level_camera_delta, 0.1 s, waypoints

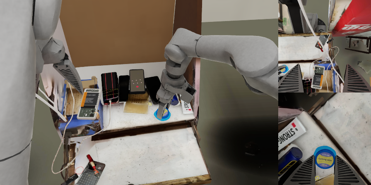R 85 832 672, -11 99 8, -53 1 -85, 54. L -242 503 481, 3 100 -2, -99 3 -10, 119. Camera 906, -2 73 69, 100 2 0

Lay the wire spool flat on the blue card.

R500501499500501501515
